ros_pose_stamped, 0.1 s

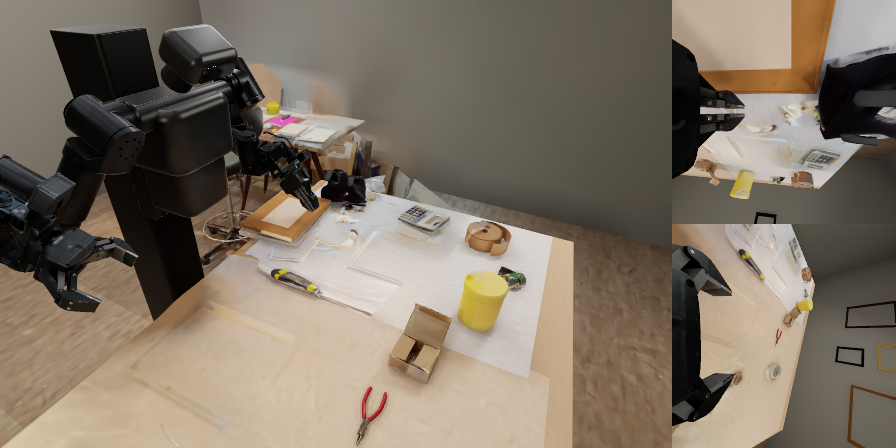R 258 -435 282, 76 31 -57, 39 -92 2, 107. L 235 223 83, 64 0 -77, 77 2 64, 8. Camera 780 -718 720, -37 75 -55, 90 44 0
right_pose: {position: {x: 0.2582, y: -0.4354, z: 0.2819}, orientation: {x: -0.868, y: -0.181, z: -0.455, w: 0.082}}
right_gripper: {position: 0.1066}
left_pose: {position: {x: 0.2346, y: 0.2231, z: 0.0828}, orientation: {x: 0.660, y: 0.671, z: 0.238, w: 0.241}}
left_gripper: {position: 0.0081}

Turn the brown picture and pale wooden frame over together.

left_pose: {position: {x: 0.1625, y: 0.2242, z: 0.0913}, orientation: {x: 0.639, y: 0.643, z: 0.298, w: 0.298}}
left_gripper: {position: 0.0172}
